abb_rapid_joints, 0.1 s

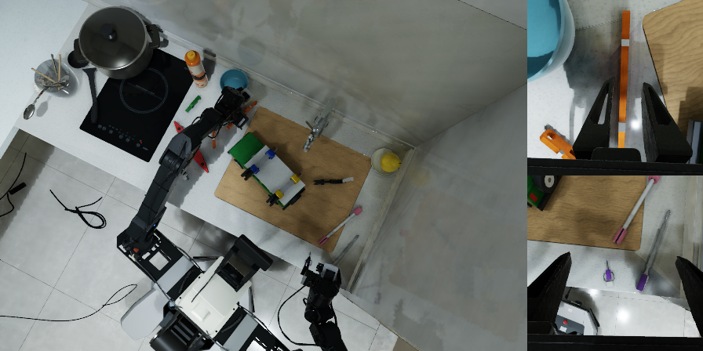R joints 50 59 -40 -1 -34 2, 296 -202 200, 66 24 -71, 34 -94 -1, 92. L joints 7 113 -102 18 -6 10, 544 373 56, 51 -2 -86, -11 -99 -4, 22. Camera 237 8 1458, 12 10 -99, 65 -76 1
T_ROB_R: MoveAbsJ [50.3,58.8,-39.7,-0.5,-34.3,2.3], vmax, fine, tool0;
T_ROB_R: g_MoveTo 92.4;
T_ROB_L: MoveAbsJ [6.8,112.5,-102.1,18.3,-6.0,9.8], vmax, fine, tool0;
T_ROB_L: g_MoveTo 22.4;

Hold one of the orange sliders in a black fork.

T_ROB_R: g_MoveTo 93.0;
T_ROB_L: MoveAbsJ [7.0,113.9,-104.6,20.1,-6.1,10.0], vmax, fine, tool0;
T_ROB_L: g_MoveTo 22.9;
